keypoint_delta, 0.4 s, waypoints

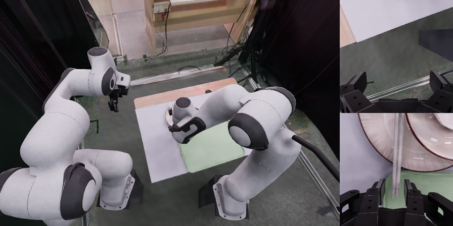R 79 1052 481, 0 100 0, 96 0 28, 27. L -243 804 520, 2 100 -4, -5 -4 -100, 85. Camera 1122, 2 86 50, 100 -2 0

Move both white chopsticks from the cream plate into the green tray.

R501504501501499500501499498
